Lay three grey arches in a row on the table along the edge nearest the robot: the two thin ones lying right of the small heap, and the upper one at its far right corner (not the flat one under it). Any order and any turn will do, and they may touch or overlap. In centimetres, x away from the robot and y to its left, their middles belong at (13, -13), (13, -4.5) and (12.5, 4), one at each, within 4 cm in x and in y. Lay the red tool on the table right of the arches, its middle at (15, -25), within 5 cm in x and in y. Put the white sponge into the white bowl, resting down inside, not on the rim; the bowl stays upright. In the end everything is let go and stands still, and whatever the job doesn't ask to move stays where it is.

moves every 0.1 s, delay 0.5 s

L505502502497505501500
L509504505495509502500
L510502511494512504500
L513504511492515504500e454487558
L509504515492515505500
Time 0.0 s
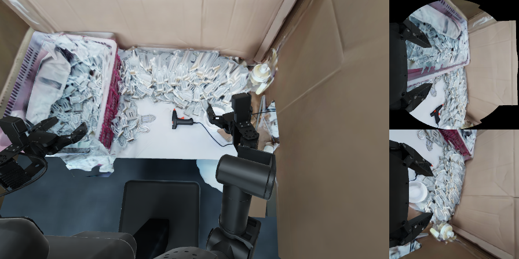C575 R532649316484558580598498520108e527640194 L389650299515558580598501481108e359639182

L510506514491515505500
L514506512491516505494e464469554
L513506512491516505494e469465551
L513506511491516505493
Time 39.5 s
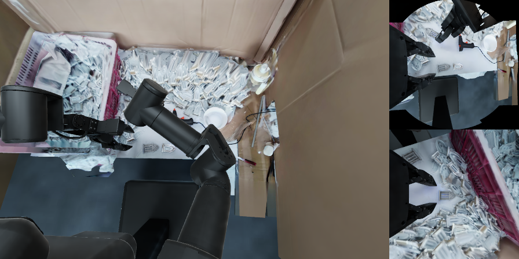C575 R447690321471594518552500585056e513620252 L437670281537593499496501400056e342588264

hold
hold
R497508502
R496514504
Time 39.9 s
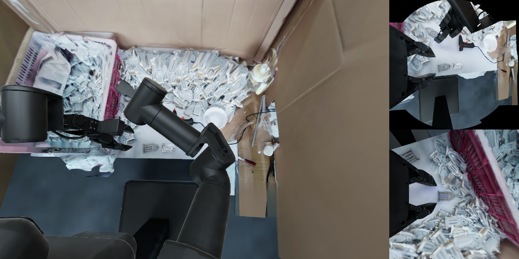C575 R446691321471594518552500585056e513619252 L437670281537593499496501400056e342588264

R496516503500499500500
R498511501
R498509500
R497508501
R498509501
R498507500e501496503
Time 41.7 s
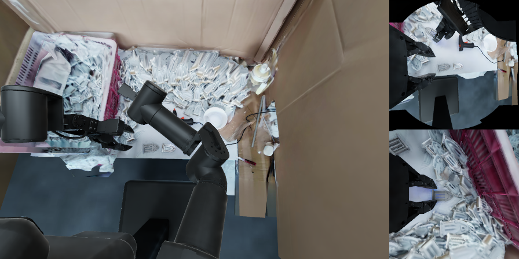C575 R443700324470594518551499586039e510619254 L437670281537593499496501400056e342588264

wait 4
R512492495
R524482491
R531470487502497500490
R531462483502494501490
R530472481502494501490
R528482484503496501490
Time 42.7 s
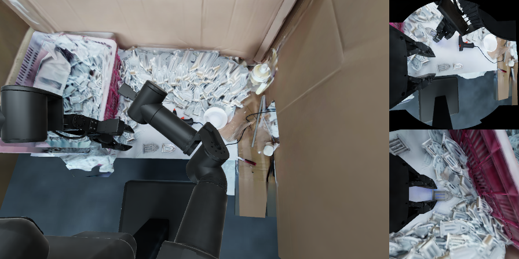C575 R444700323470594517551500586039e512619253 L437670281537593499496501400056e342588264

R525488481502496501490
R524492479502496501490
R524494480502496501490
R524497478501496501490e532485481
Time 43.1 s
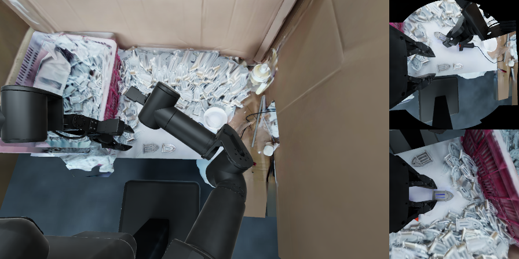C575 R457691314470594514547501588039e526616249 L437670281537593499496501400056e342588264

R514496489e520487490
R516496491502498500490
R518494485503496501490
R526498478502496500490
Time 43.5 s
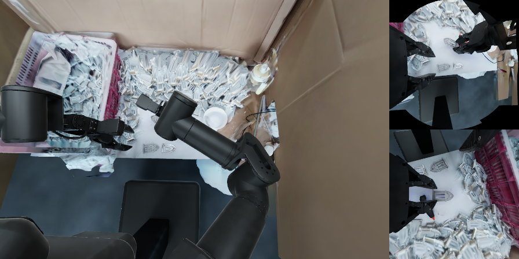C575 R468688305469594513542501591039e540613242 L437670281537593499496501400056e342588264

R515498487
R514497488501497500490
R518496483501496501490
R526498478501496500490
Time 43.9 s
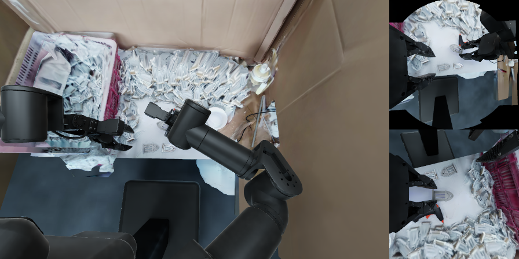C575 R474688299468594512539501592039e548609237 L437670281537593499496501400056e342588264

R515498487
R514499487502497500490
R518500483502496501490
R524503478501496500490
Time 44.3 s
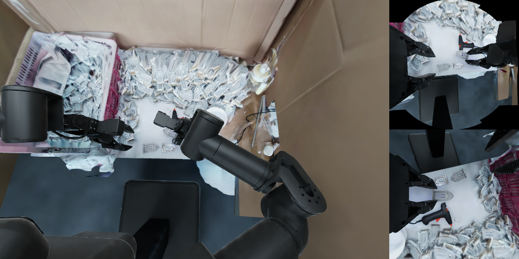C575 R484689290468594511535501594039e557604228 L437670281537593499496501400056e342588264

R514501487
R507506492
R505510495
R507513495501499500490
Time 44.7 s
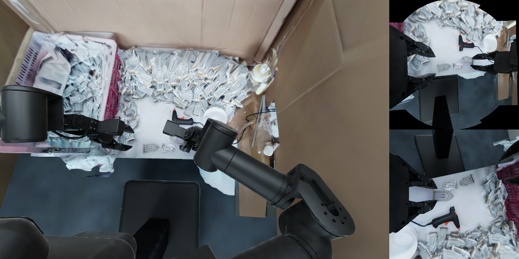C575 R492689282467594510531500595039e563597220 L437670281537593499496501400056e342588264

R505510497
R501507499
R500506502
R499505503
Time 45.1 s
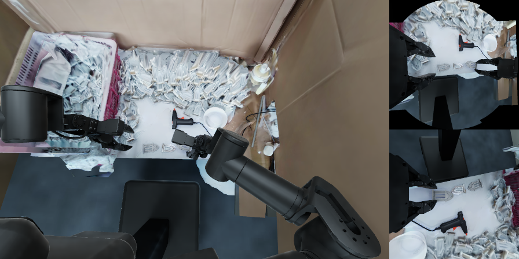C575 R498692276467594509528501596039e567592214 L437670281537593499496501400056e342588264

R497504503
R497503504
R497503504
R497502504501499501519
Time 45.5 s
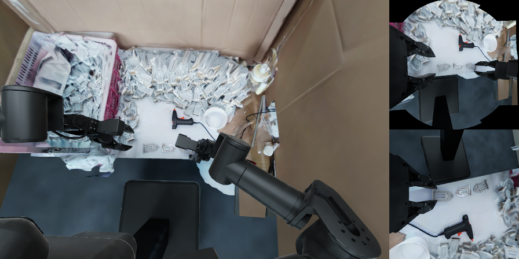C575 R501697273468594508528501596039e568593212 L437670281537593499496501400056e342588264

R496501504501499501519
R497500503501499501517
R498499503502499500508
R498498504
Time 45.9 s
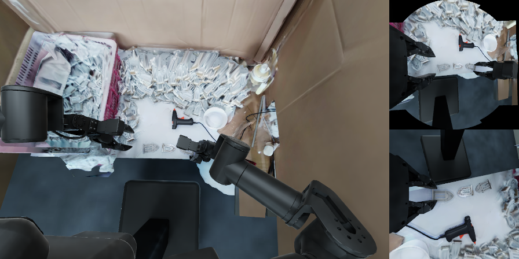C575 R502700273468594508528501596039e567594212 L437670281537593499496501400056e342588264

R498498503
R498498503
R498498503
R498498503
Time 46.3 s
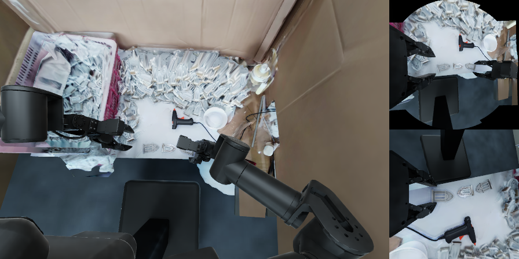C575 R501701273467594508527501596055e567594212 L437670281537593499496501400056e342588264

R498498502
R499498502
R499499502
hold
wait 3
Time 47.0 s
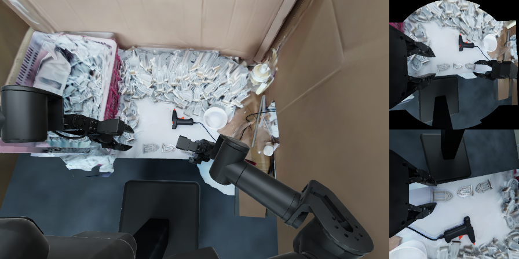C575 R501701273467594509527500596057e567594212 L437670281537593499496501400056e342588264

hold
R501485500
R501469500
R508456500
R514452498500500499500
R527468496499501496496
R533485495499501494500
R536494491498502493500
R535496490498502494495
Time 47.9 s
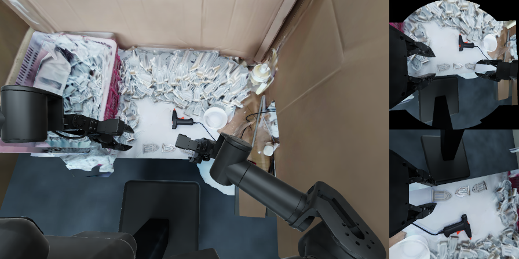C575 R501693273467594509527500596057e568590211 L437670281537593499496501400056e342588264

R536498490498501494500
R537500490497501494500
R537502488497502494495
R537501489497502494500
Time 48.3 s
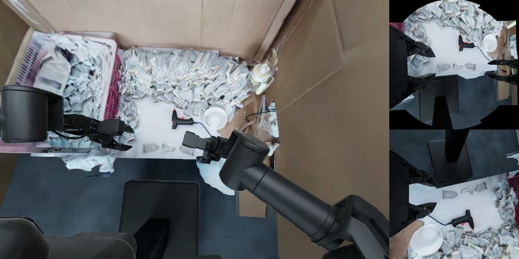C575 R510682272471595508528500596055e571580206 L437670281537593499496501400056e342588264

R537501487497502495500
R537501489498502495500
R539502487497501494500
R537501487497501494500
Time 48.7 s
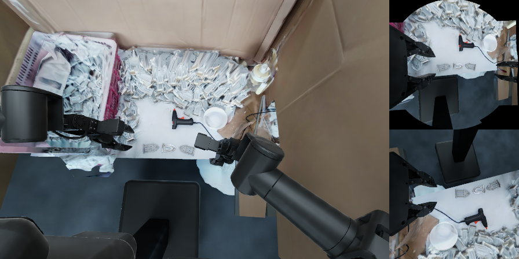C575 R526681269481598507529499596050e572573201 L437670281537593499496501400056e342588264

R537503488497502494493
R537505489497502494493
R534505489497502495495
R521504491498501497500e499491501
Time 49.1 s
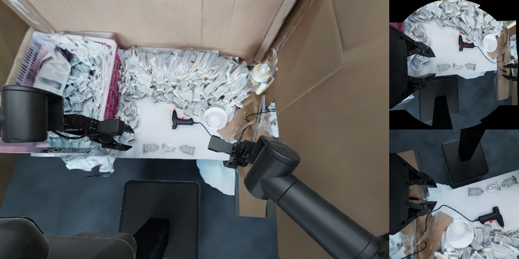C575 R541680266489599505531499595047e572567197 L437670281537593499496501400056e342588264

R517506493e499493502
R518508494
R520508494499501499500
R515507494
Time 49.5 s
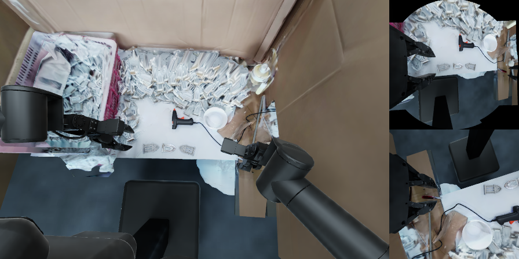C575 R555681262497600502533499594041e572564195 L437670281537593499496501400056e342588264

R511506495
R509506496
R508506496
R505506496
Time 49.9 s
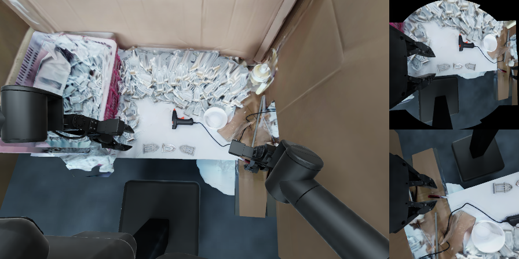C575 R562683261499600501533499594041e572562195 L437670281537593499496501400056e342588264

R505506496
R505506497
R504505497
R502504497
